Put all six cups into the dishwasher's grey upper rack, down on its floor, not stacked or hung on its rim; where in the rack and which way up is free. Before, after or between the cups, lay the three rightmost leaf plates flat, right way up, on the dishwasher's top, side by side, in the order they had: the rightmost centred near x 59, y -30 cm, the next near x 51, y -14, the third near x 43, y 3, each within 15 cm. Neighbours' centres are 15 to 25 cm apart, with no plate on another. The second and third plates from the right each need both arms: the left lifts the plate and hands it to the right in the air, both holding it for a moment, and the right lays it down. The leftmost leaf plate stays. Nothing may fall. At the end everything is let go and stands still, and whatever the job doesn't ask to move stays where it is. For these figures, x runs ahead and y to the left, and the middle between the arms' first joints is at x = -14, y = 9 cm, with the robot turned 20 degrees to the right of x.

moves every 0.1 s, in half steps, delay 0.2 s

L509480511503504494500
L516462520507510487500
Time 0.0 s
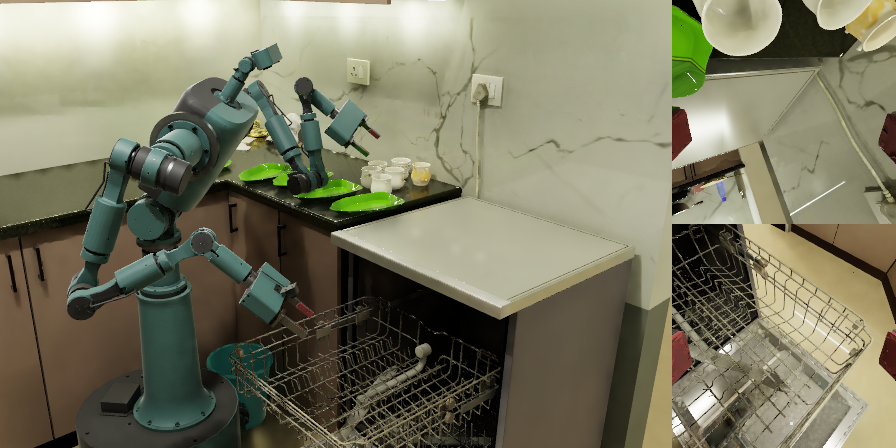C520 R482680577577563491489499401086e360666580 L528629781577563493541460582086e482650762

L528440537518520476500
L535424549527526469500
L534424551533526468500
L531428549539526468500
L533422549541528471500e501504659
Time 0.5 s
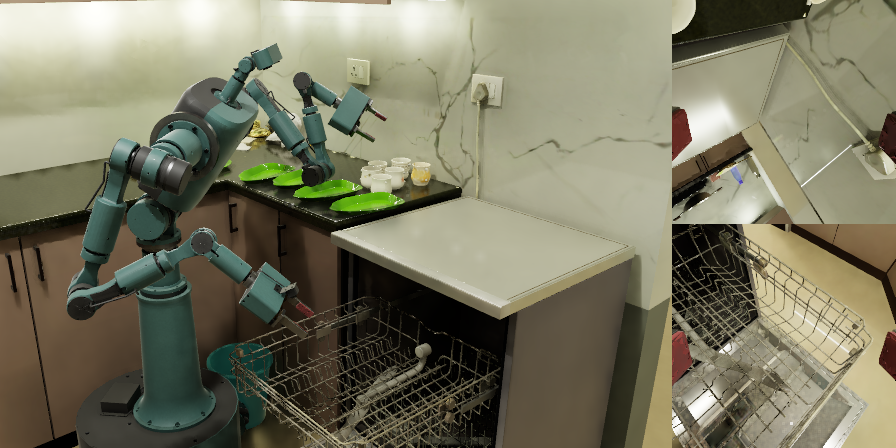C520 R482680577577563491489499401086e360666580 L536613792588547489542436564086e487646778

L536420554542530475500
L539422548549530487500
L541420546550524497500e449420741
L538440532556516498500e441406699
L537458522558506496500
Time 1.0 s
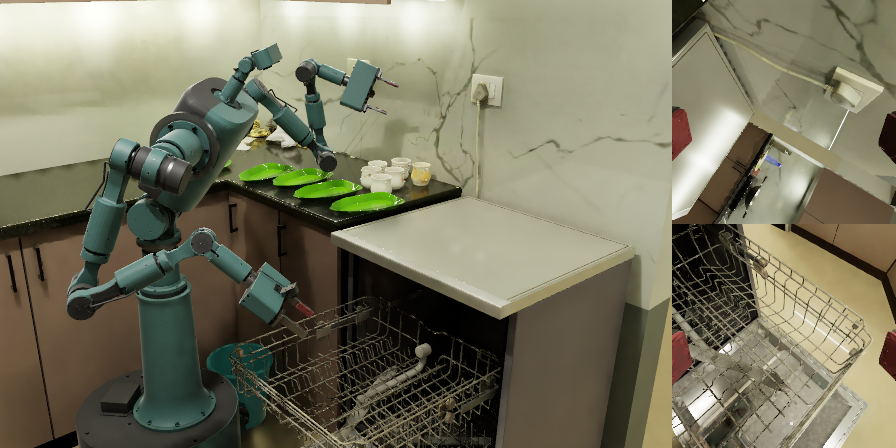C520 R482680577577563491489499401086e360666580 L547590805591536481539410519086e485639819

L537470512557504492500
L535478504557504488500e469436564
L534486498555504484500e472458543
L532488495554504480500
L529494491552508480500
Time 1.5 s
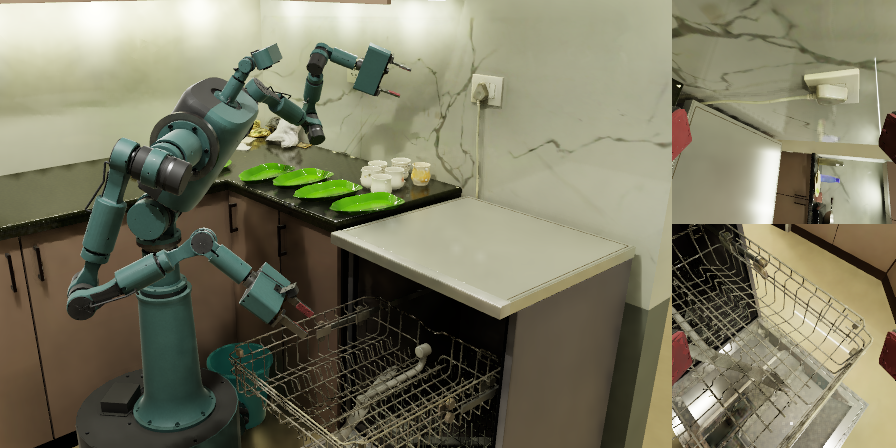C520 R482680577577563491489499401086e360666580 L557581808595532497529410467086e474620849

L529498489552510482500
L529500489552510482500
L527500487552512480500
L523504488552514482500e464500524
L521506488551514485500e461494526
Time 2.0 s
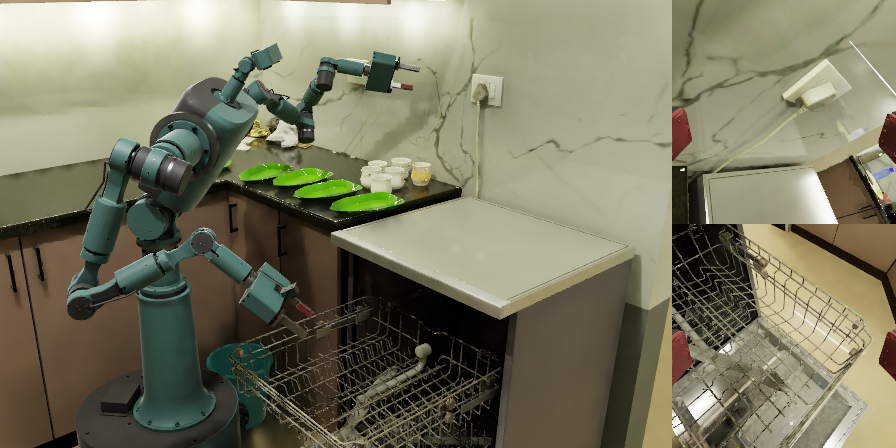C520 R482680577577563491489499401086e360666580 L564579804599513499507436424086e468618855

L517508488550516483500
L515510488550518483500
L513514489550518483500
L511516489550520483500
L504522496548522483500
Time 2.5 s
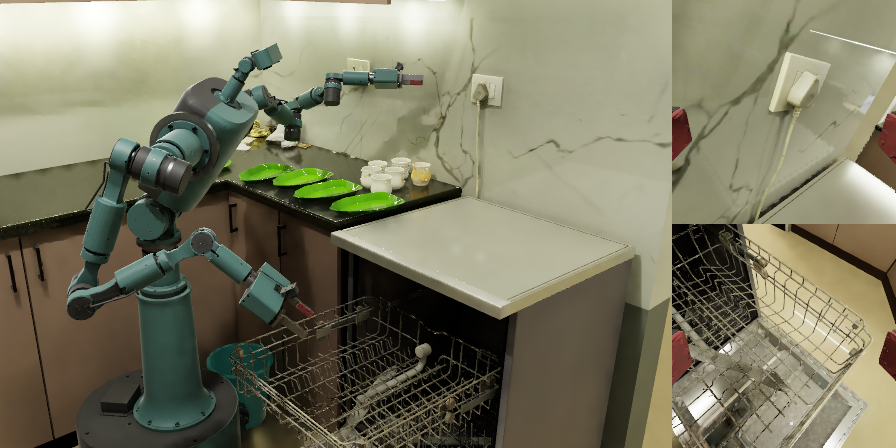C520 R482680577577563491489499401086e360666580 L568580800599500487487476404086e458618860

L496526500546522483500
L478540518546524483500
L461550534546524481500
L437570555532508495500
L415578573517492508500
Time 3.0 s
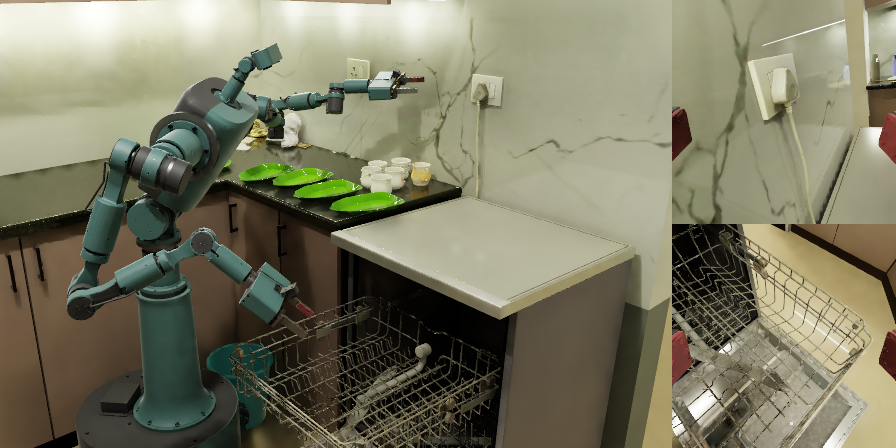C520 R482680577577563491489499401086e360666580 L564586802591492460465532412086e437616865

L414582565507482529500
L419582555501474544500
L439576531498476555500
L457562513496480559500
L467554495494488559500
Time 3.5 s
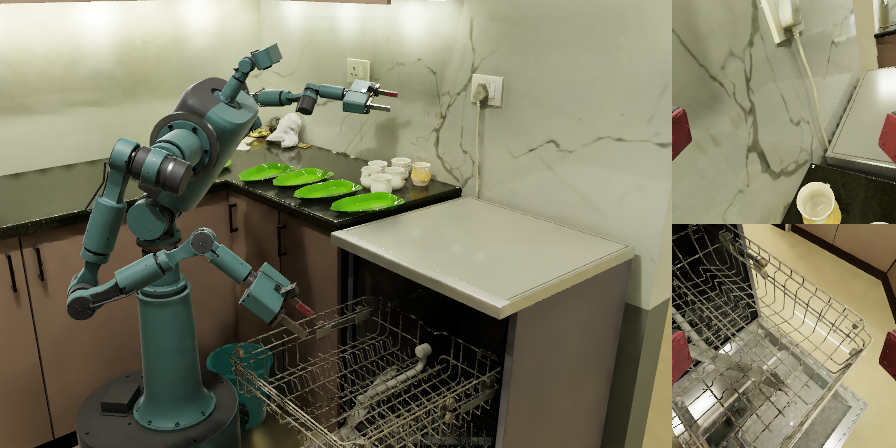C520 R482680577577563491489499401086e360666580 L543604818595521476470530409086e416610867

L477542490494492557500
L481534488498496559500
L482524482498500557500
L484518480500500554500
L484518484506502552500
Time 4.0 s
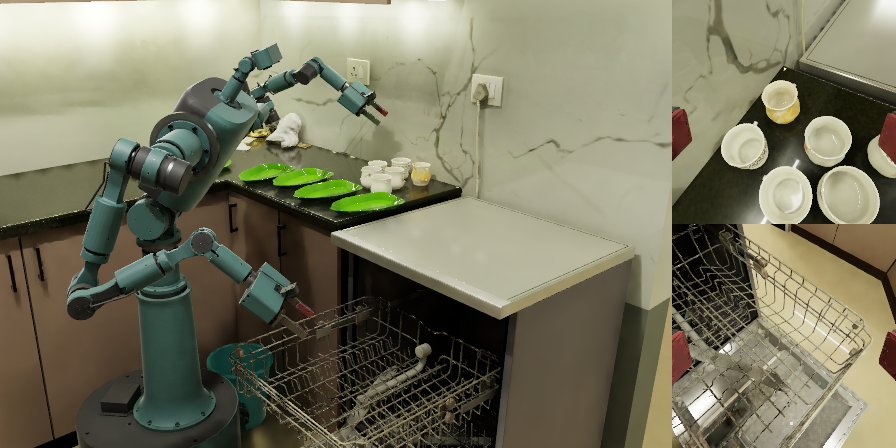C520 R482680577577563491489499401086e360666580 L537615815571568481466509406086e434603867

L489512487504502540500
L491506491503500528500
L496502496501500514500
hold
hold
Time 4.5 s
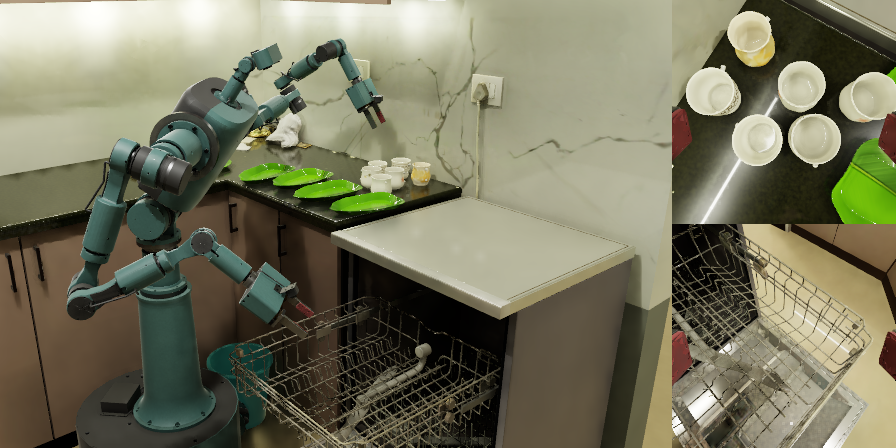C520 R482680577577563491489499401086e360666580 L534618811546587483464501407086e453595863

L496500502
L498500504
L500500502
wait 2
L496512484498504496494
L495522468497508494494
L490540445495512492485
L488554425493514489487
L485564415493516487481
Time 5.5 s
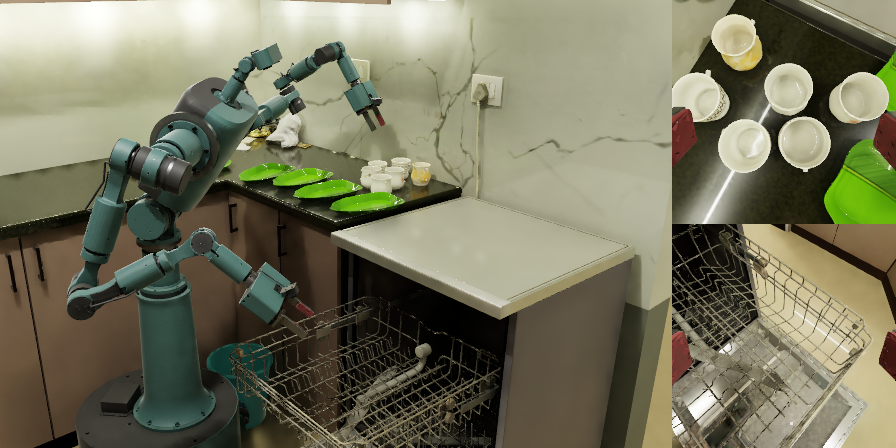C520 R482680577577563491489499401086e360666580 L533622804548585478459500409073e452596863

L484566407493520487484
L485564413493518489481
L485560419493516489486
L487546439495514490489
L492532459497510494493
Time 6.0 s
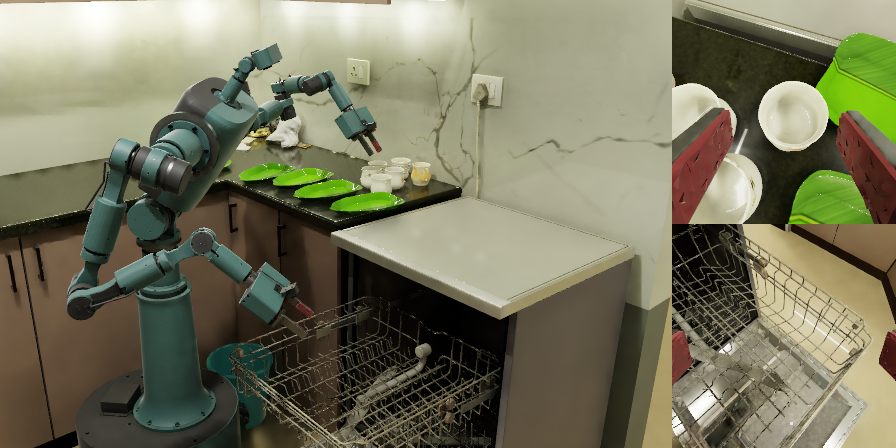C520 R482680577577563491489499401086e360666580 L530639780554576463444499417043e449600864

L496516480
L498504496
hold
hold
hold
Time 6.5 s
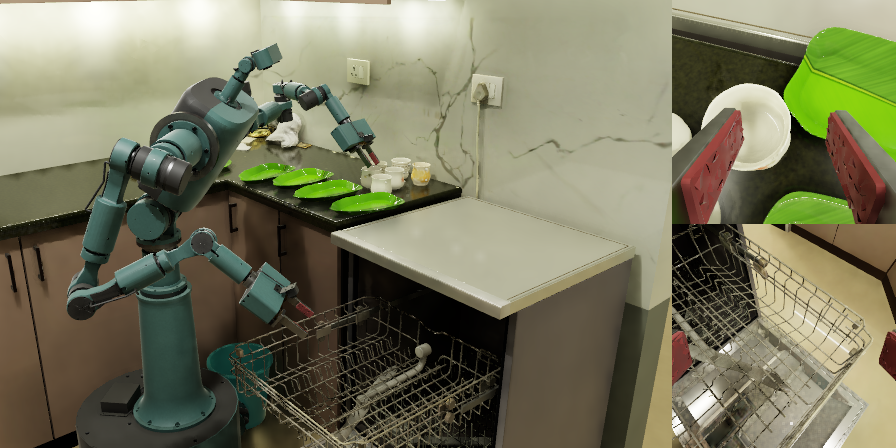C520 R482680577577563491489499401086e362667580 L528643775554574460441500419037e449601864

R505500508506506503500 L508522495
R511498513513512509500 L515544490
R521496524524520514500e603544487 L517554488
R528494533532528519500e637548499 L517558488502498500500
R532492537534530520494 L513550491
R535490543536532520494 L511542491
R535492543537532522494 L506524495500502502463
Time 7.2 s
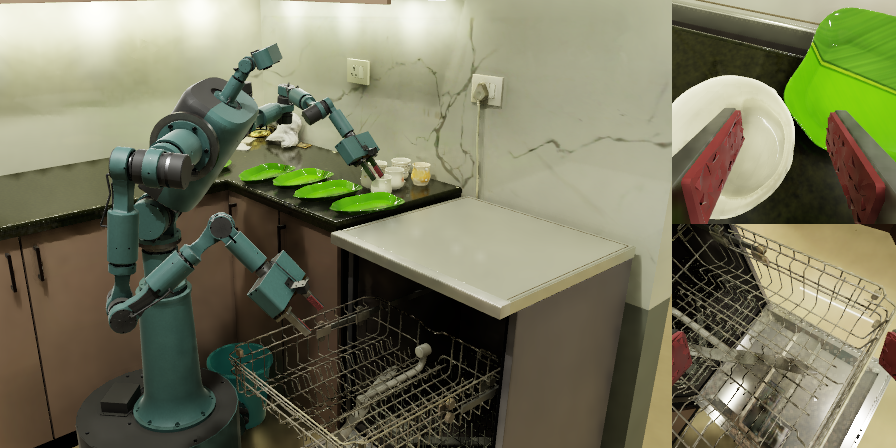C520 R487679584565576493466520408083e388675584 L532656772555574461442501419037e453603863

R535492541539532522500 L500506498500502500463
R537490542538532520495 L500498498500500500479
R535490543536532520500 L500500500500500500488
R533492543537532522495 L500500500500500500489
R533492543539532522500 L500502500500500500489
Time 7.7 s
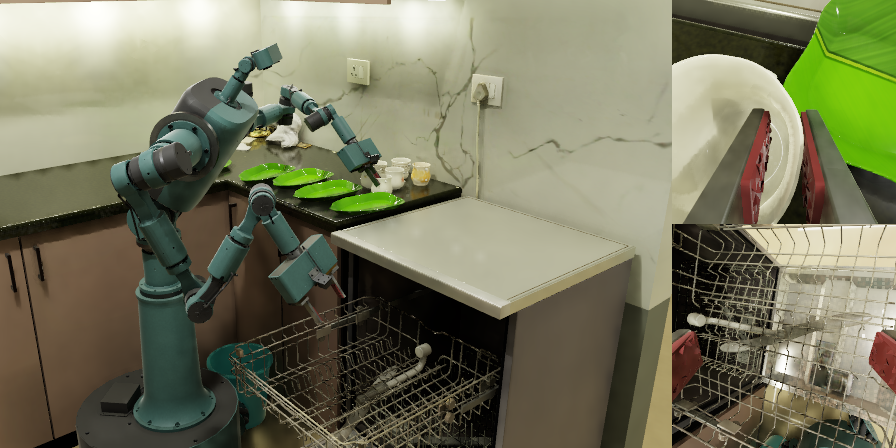C520 R496678595546588505434538435075e423676600 L533659772554574461441500419012e455603862

R531490545539532522495 L500478498
R529490547539532522500 L498458496
R526488552539532522495 L490430481500504500490
R522488556537532522500e534486480 L482410468502510500490
R519484560537532522494e516506426 L463444434504526500490
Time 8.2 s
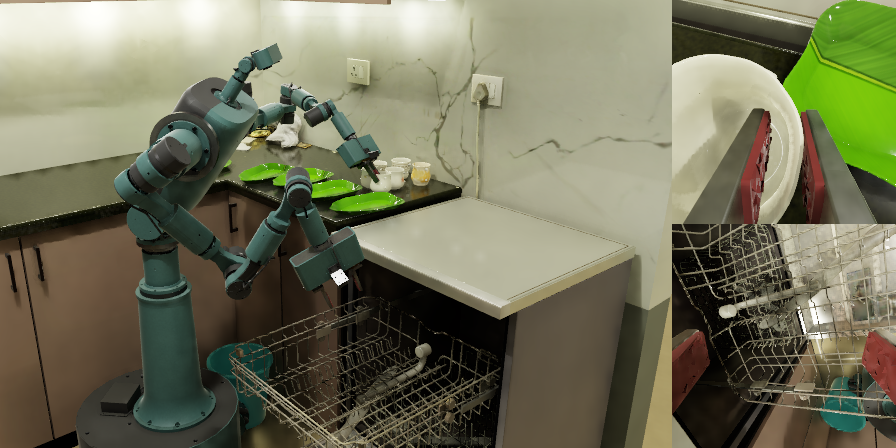C520 R504676607532591526411538476068e441668610 L532652770553575461441499419011e457601861

R512484559537530522495 L443484403504542500490
R504478572537530522492 L436506394506546501490
R495474583537530522493e500498520 L436514394506546501490
R476466597532526519491 L434516394506546501490
R459458609528522515493 L435516396506546501490
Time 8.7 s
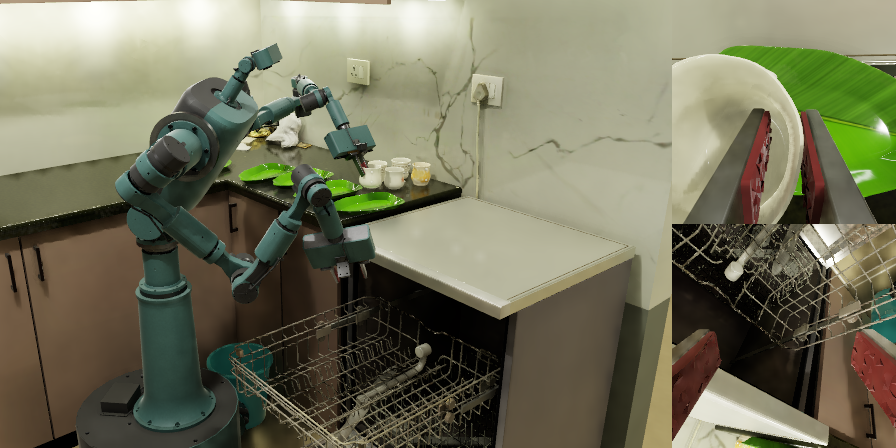C520 R507670627524583550403518517057e443667607 L518646746536578448416502446011e470593853

R445456608519514510492 L434516394506546501490
R437456603511510507493 L436516394506546503490
R438458597509508507492 L435516396506546501490
R440460593511506505494 L433516397506544501490
R455470569506504503495 L435522396506542501490
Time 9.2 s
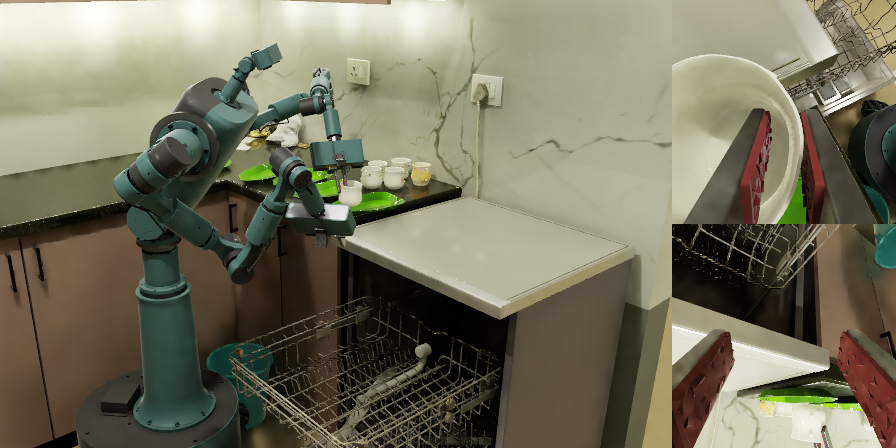C520 R493659655525576560406504534043e437664627 L499650718510581443401502487011e489585831

R469480548504502502500 L435526396506540501490
R484490524 L435534398504536502490
R497498506 L435538400504532504490
L440542408504528502490
L443546416502522502490
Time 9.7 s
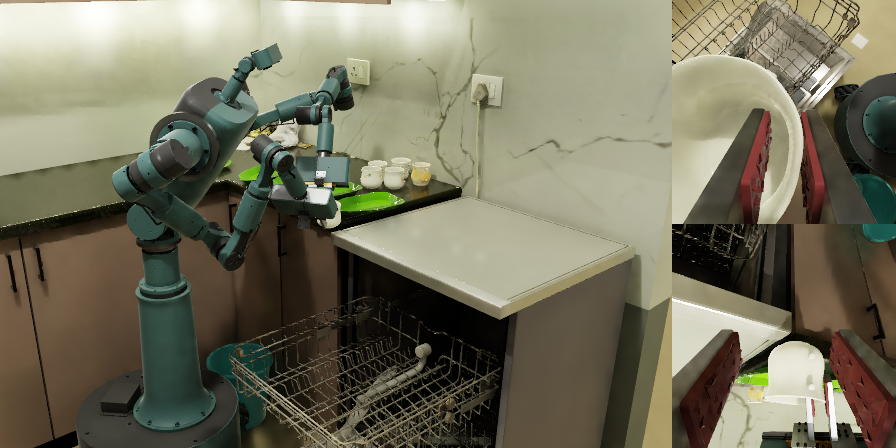C520 R485654666524574562406501535039e430662637 L483658690489584447403501523011e501581801

L457534436502516502490
L469524457502512500490
L484512478
L495502494e502512496
Le502510502
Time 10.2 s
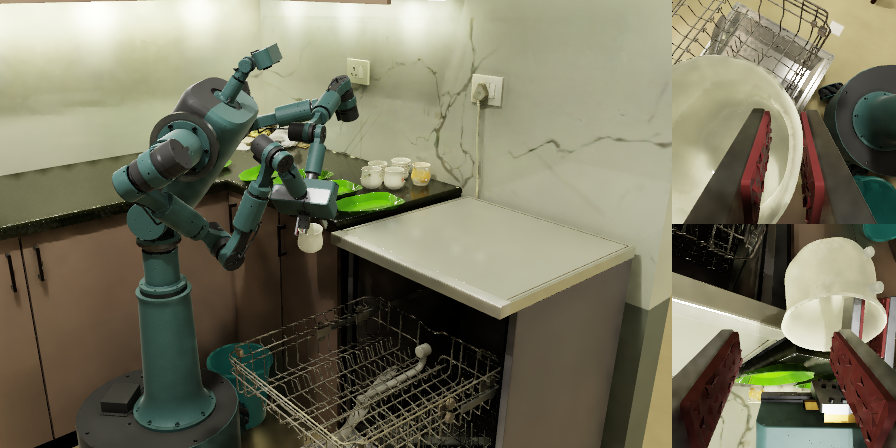C520 R485654666524574562406501535039e430662637 L473666675481585451407500536011e503585780

hold
hold
hold
R501514512501500506500
R504528522499500510500
R505536528499498512500
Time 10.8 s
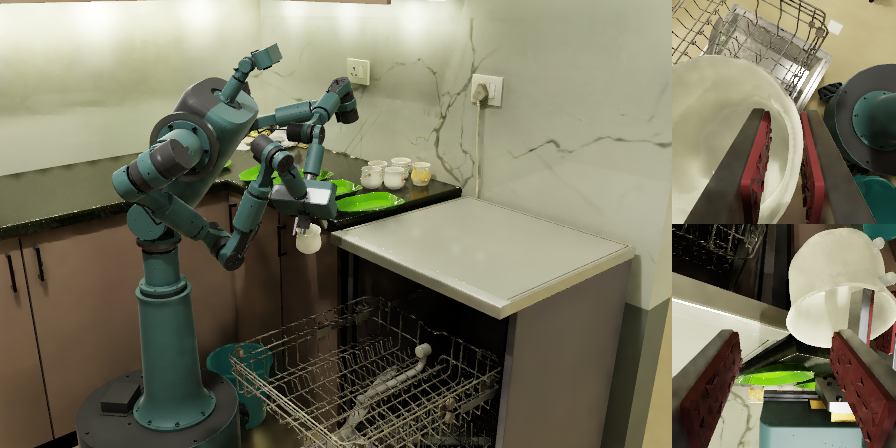C520 R486655667524574562406500535039e429662637 L473666675481585451407500536011e504586779

R505540532499498512500
R505534528501500508500
R502528520
R501516510500500502461
R500506502498500500461
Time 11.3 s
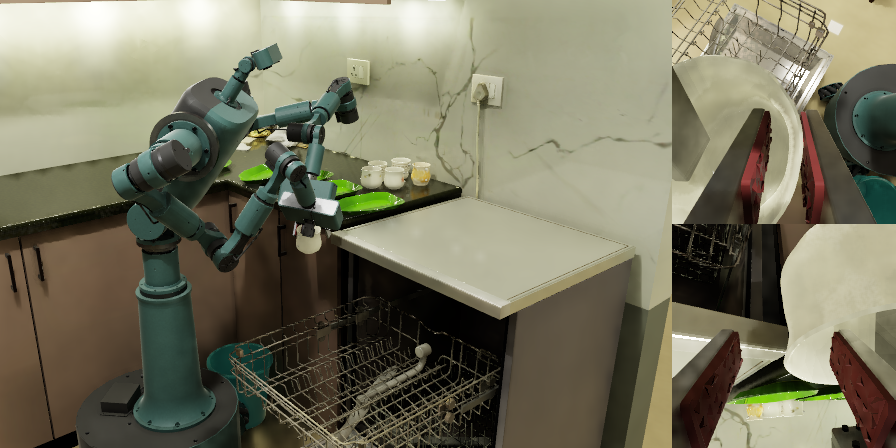C520 R487663673518576563407492535039e426663637 L473666675481585451407500536011e504586779

R500502500500500500477
R500502500500500500489
R500500500500500500489
R500500500500500500489
L500498500500500500525
L500498500500500500525
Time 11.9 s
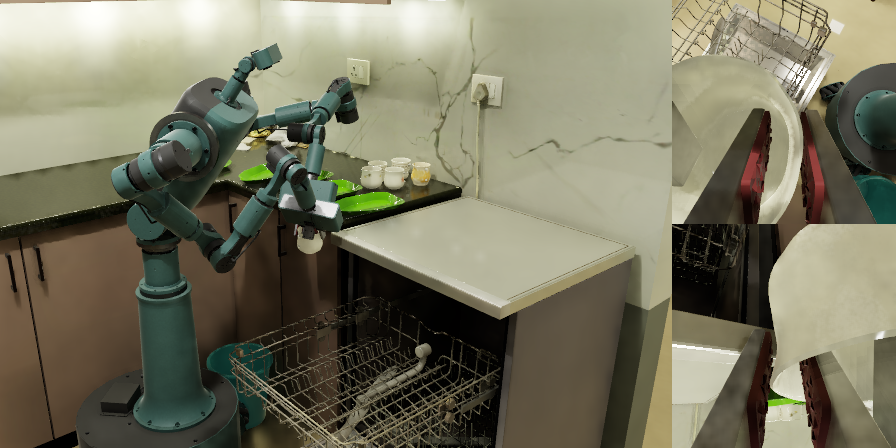C520 R487665674517576562407492535012e424664637 L473666675482585451407501536011e504585780

R504522502500500500493 L503476508500500500515
R506546501500502500493 L506456517
R533564470499520506493 L521444550498490498500
R560572439497536510493 L535440583498480498500
R572574424495540511493 L545456604496472498500
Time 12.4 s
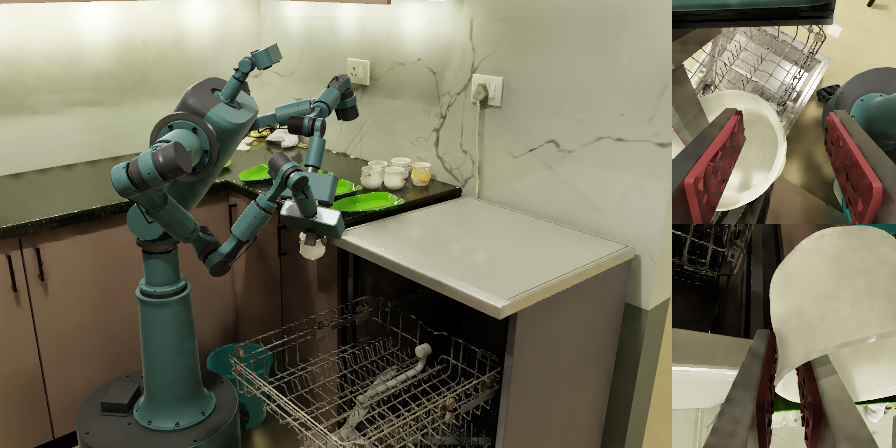C520 R490673672519577561409490541008e422666634 L474658680482585450405499533035e502583789

R576576421495542511493 L549476617494464499500
R576574419495544511493e506508483 L553480623494462497500
R576574418495546511493e512506485 L551480623496464496500
R576574419497546510493 L551480621496462496500
R576574419497544510493 L551480621494462499500
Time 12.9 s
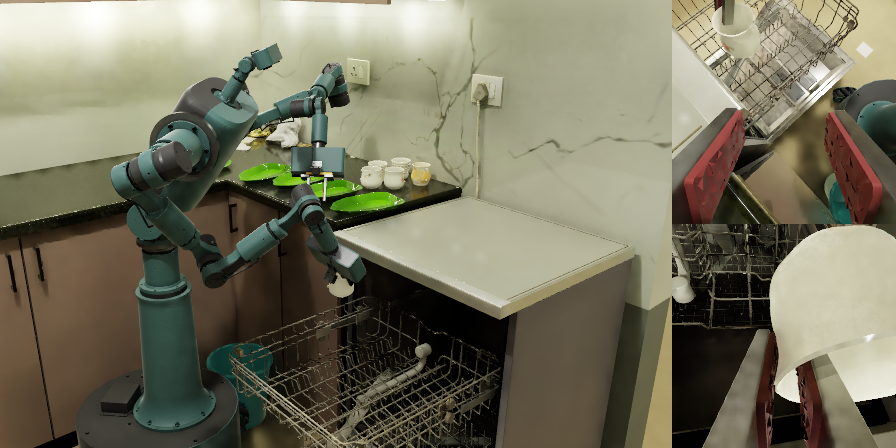C520 R509692653533581548432485572008e422669628 L485650708498582443400501505035e495580820

R576572421495542511493 L551480623494462499500
R574572422495542511493 L550482625494462499500
R565574433497536510493 L550484625494462499500
R558576443497528508493 L547484624496460498500
R548578463498518504493 L547488624496460498500
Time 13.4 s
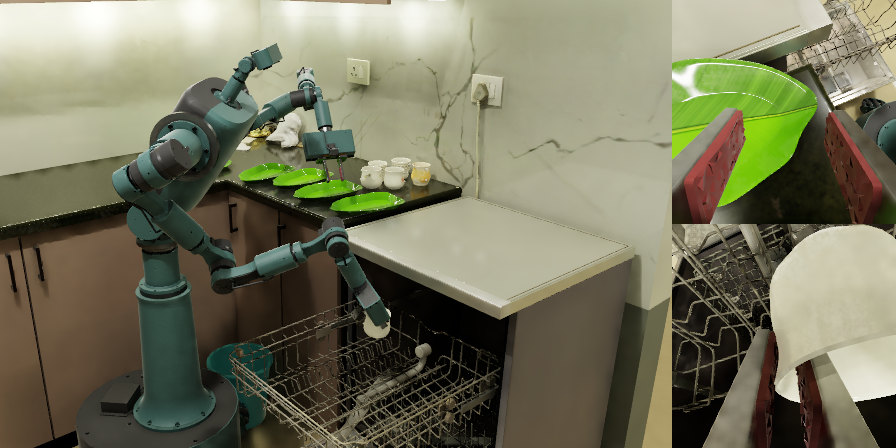C520 R531715630540587528472482594008e431670621 L500645745522579443406502465035e466590855

R538582480498508502493 L548490626494462499500
R525570489e516502466 L548496626494462499500
R518554496e513502468 L548500626494460499500
R508530497 L545502622496462498500
R504504498 L543502616496466498500
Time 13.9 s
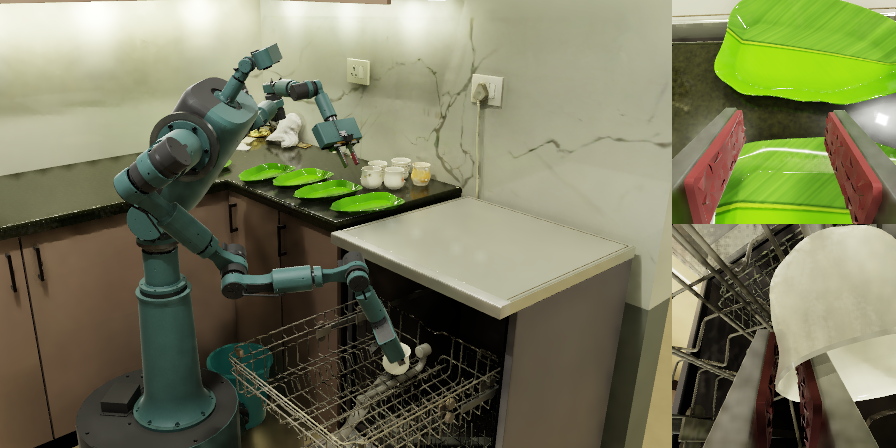C520 R540734624540588524481483597008e437670614 L514642779544576452425501434035e437602867

L531502585496474498500
L520502558498482498500e475530497
L509502529500492500500e492524497
Re497504490 L505494508
Re497504490
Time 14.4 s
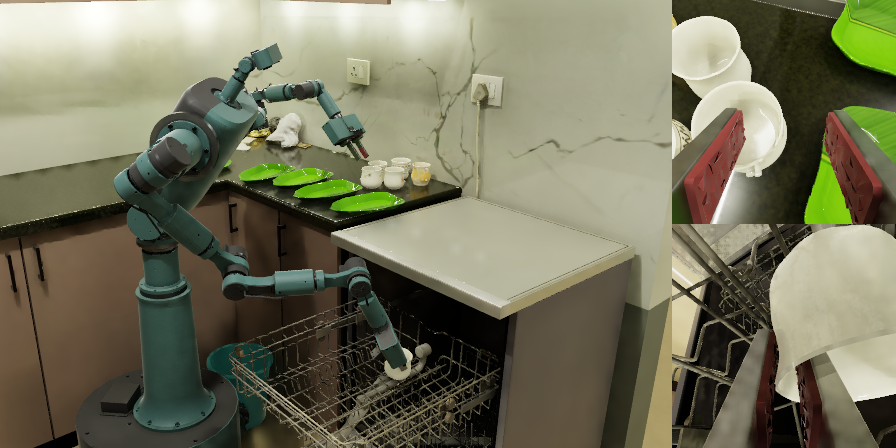C520 R540736624540589524481483597008e438669613 L521643799553575460441499419035e425609868

hold
hold
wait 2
R498514500 L506514495
R498528500502502500493 L509530493
R498526500 L513542491
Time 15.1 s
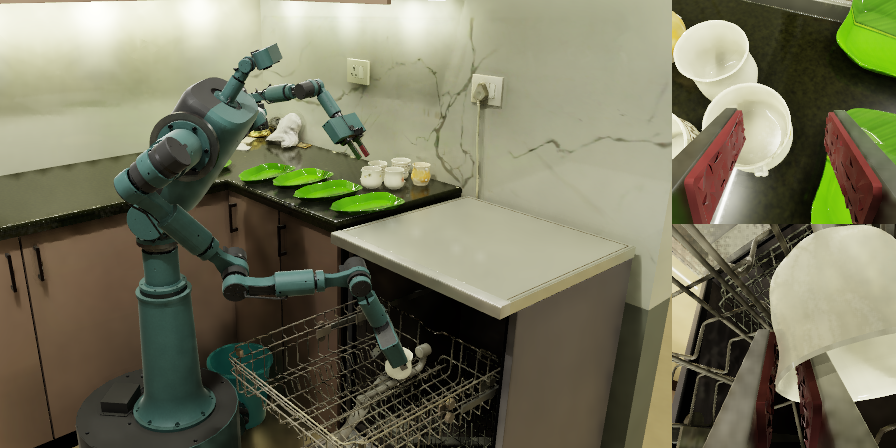C520 R541735624541588524481483597008e438670611 L522643800555574461442500419035e425610868

R500522500 L515548488
R500512500500500500522 L513544491
R500502500500500500522 L511540491
R504480496500500500512e498502484 L509534493
R505460493e500502484 L505530493
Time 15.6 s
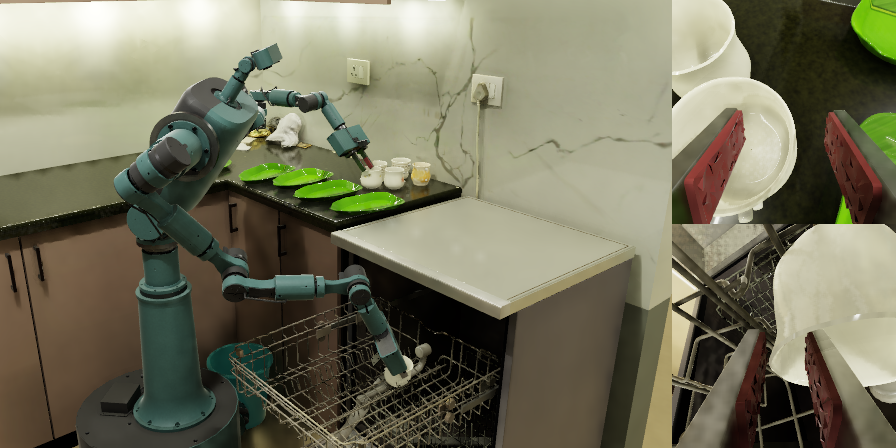C520 R541740625541588524481482597029e438670611 L526655797554574460441500419035e427608868

R487434491500496498500 L504516498500500500464
R469412491500494498500 L500504500500500500464
R450410519499482494500 L500500500500500500480
R438410545501470488500 L500500500500500500491
R433412553503468488500 L500500500500500500490
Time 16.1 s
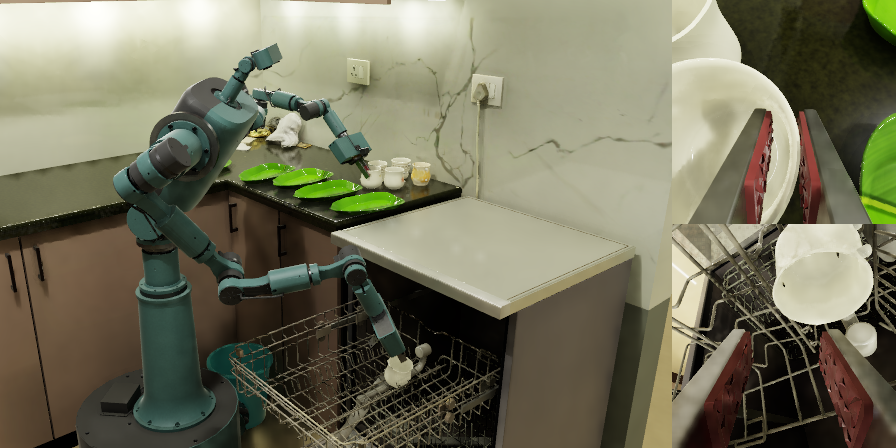C520 R536721624542587526474484595029e434672610 L526659796554574460441499419010e428607868

R434414555503468490500 L500500500500500500490
R434414557501466490500 L500478498
R434412555501466488500 L497456494
R434412555501466488505 L491428477502506500490
R435412555501466490505 L484408462502510500490
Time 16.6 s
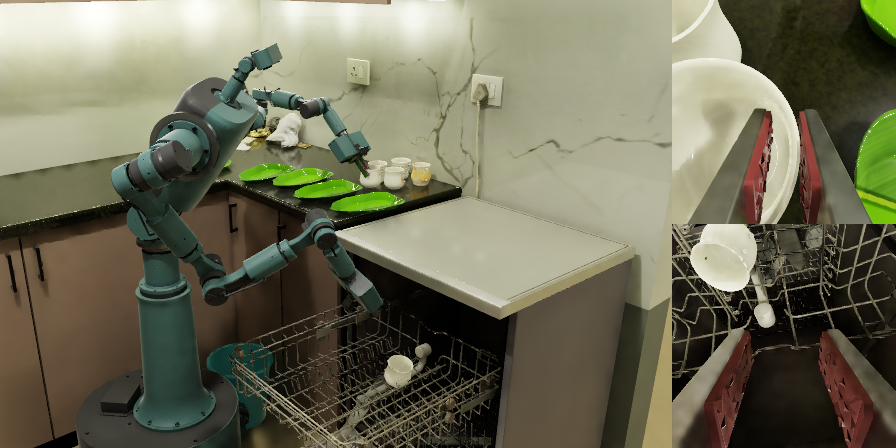C520 R519699637541582539447486584029e425674614 L526657796553575461442499419010e429607868

R435412555503466488500 L470444423502524500490
R434412555503466488500 L456490392504536500490
R434410555501466488500 L449508385506538501490
R435410555501464488500 L449512385506538501490
R439416553501466490500 L449514385506540501490
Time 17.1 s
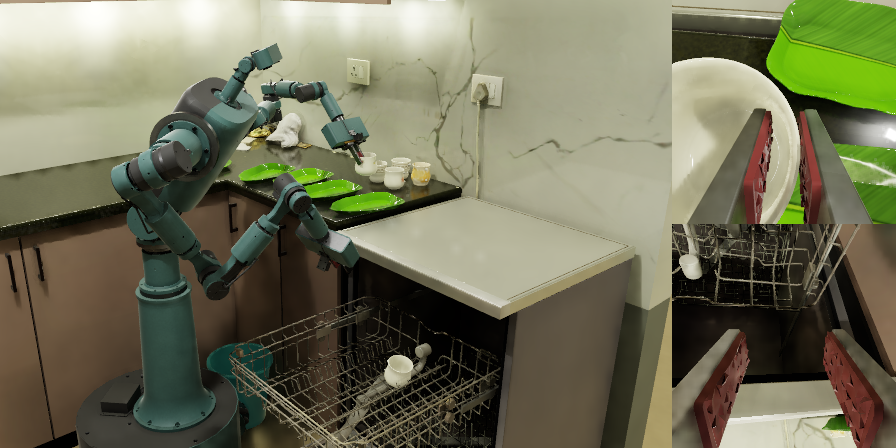C520 R499673654533577554420493559034e426671620 L517644774543576451424501435010e443598865

R441422551501470490500e526470552 L447514385506540501490e596418458
R456440537501478492500e515472547 L447516383506540501490e602408441
R469458527501484494500 L452510386506540499490
R485480514502492496500 L447514385506540501490
R496496504 L447516385506540501490
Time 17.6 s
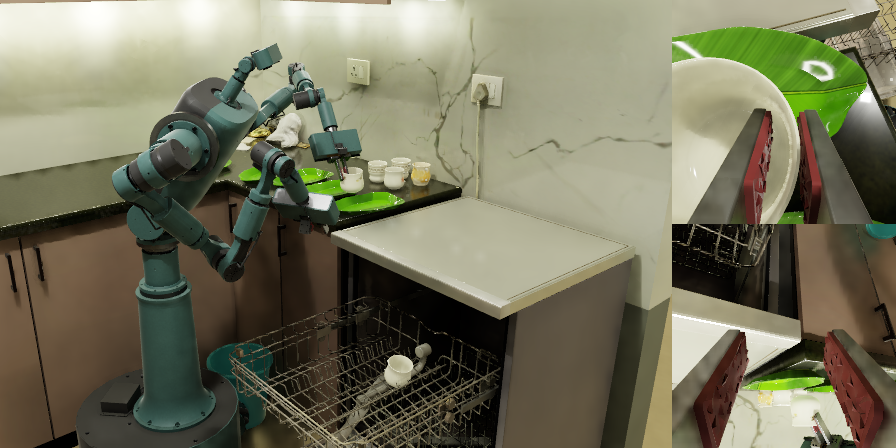C520 R486655665525575562407500538034e431666629 L503647742521579443405503468010e468580851

L447516385506540501490
L445516385506538501490
Re499494512 L445522385506536503490
Re499494514 L446526387506536503490e553476354
L446532389504534502490e543498359
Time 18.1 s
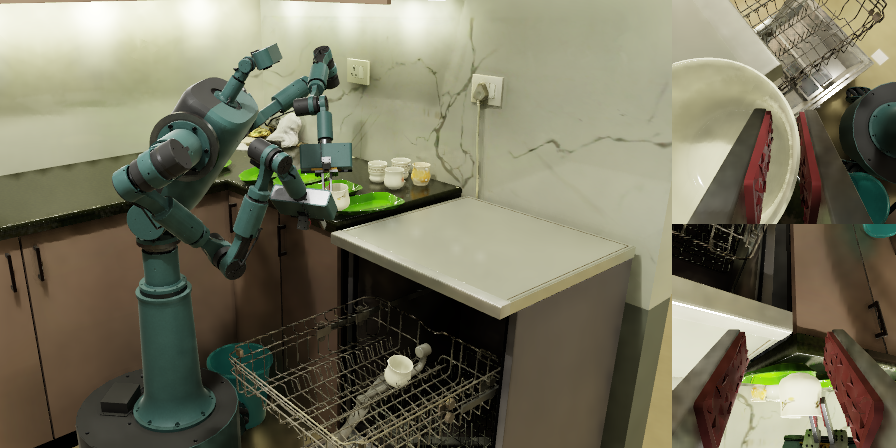C520 R485654666526574563407501536034e432665630 L489652710500583444400502504010e491567819

L446538389504532502490
L449544397504526502490
L452548405504522502490
L465538431502516502490
L473526453502510502490e507540449
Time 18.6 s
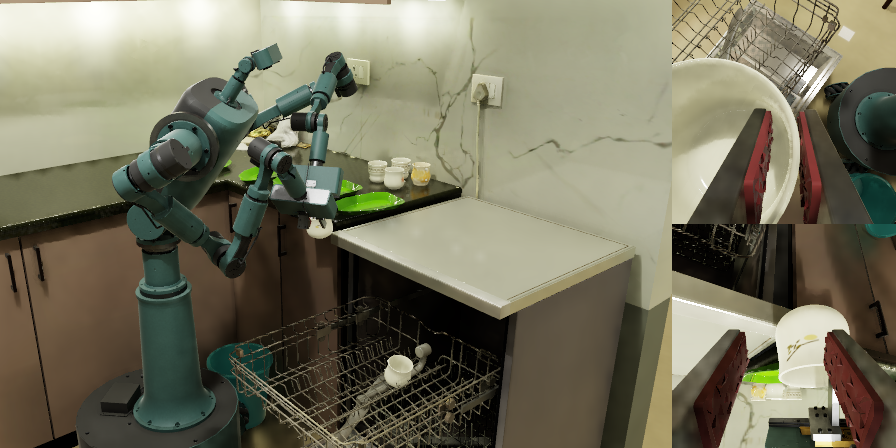C520 R485654666525574563407501536034e431664631 L476662681484585449405501531010e500569787

L486514477502506502490
Re501494510 L495504494
Re501494510
hold
hold
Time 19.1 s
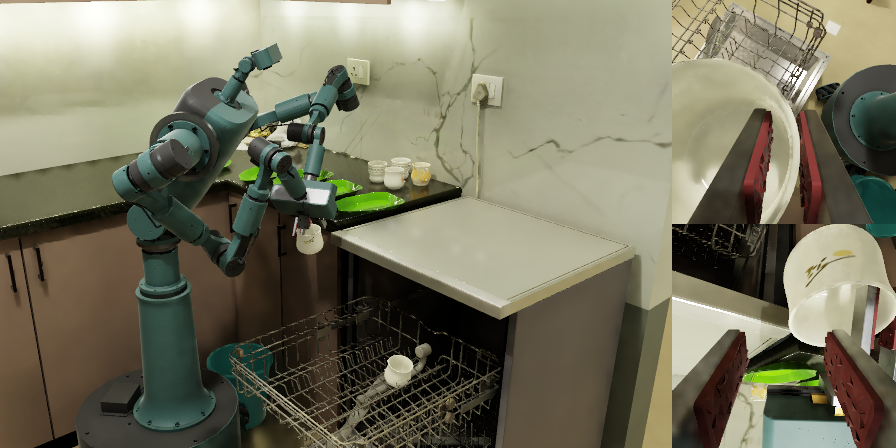C520 R485654666526574563407502536034e431664632 L472666675480585451407499536010e501576776

hold
R501512510498498502500
R504526522
R505536530498500504500
R505540532
R505534526
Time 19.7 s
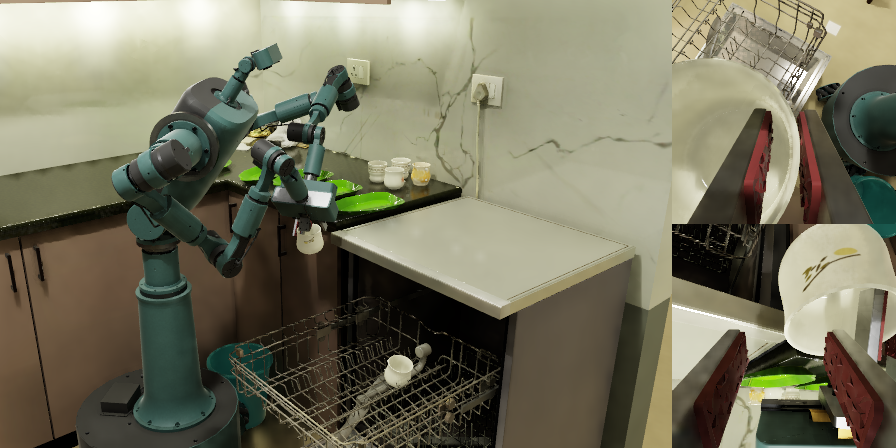C520 R486658670523575562407499536034e428665632 L472666675480585451407499536010e501576776

R504530520e477502509
R503518510500498502466e485498512
R500506502500500502466
R500500500500500500481
R500500500500500500489
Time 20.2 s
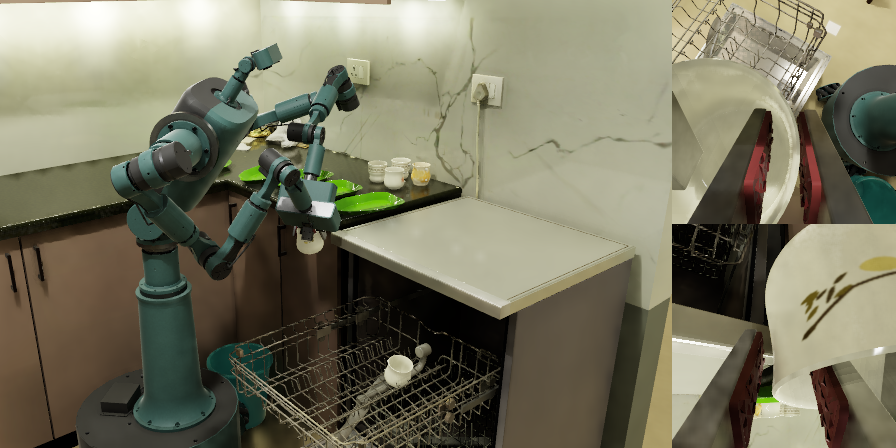C520 R487665674522575562407498536011e422666633 L472666675480585451406498535010e501576776

R500500500500500500490
R500500500500500500490
L500498500500500498526
L500496500500500498526
R502524502500502500491 L503478508500498502516
R506546501500502500491 L506460515
R526562463499516506491 L521446544498492500500
